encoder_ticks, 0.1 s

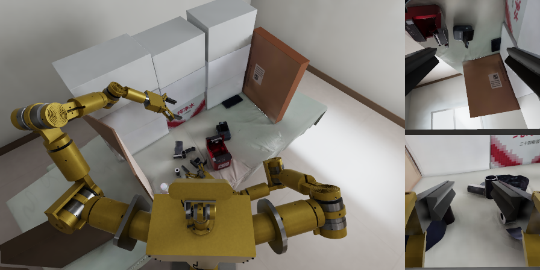R joints -53 91 -4 -89 -38 66 93, 387 103 83, 71 66 -25, 65 -75 -13, 53. L joints -69 74 94 -100 -32 -37 93, 562 139 382, 35 -56 -75, 92 35 16, 90. Camera -193 -15 1255, 56 2 -83, 2 -100 -1
1441,3078,2001,1039,1612,2795,3108,53,1263,2886,3119,912,1684,1630,3105,90

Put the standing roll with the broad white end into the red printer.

1402,3050,1949,1027,1516,2745,3100,55,1263,2886,3119,912,1684,1630,3105,91
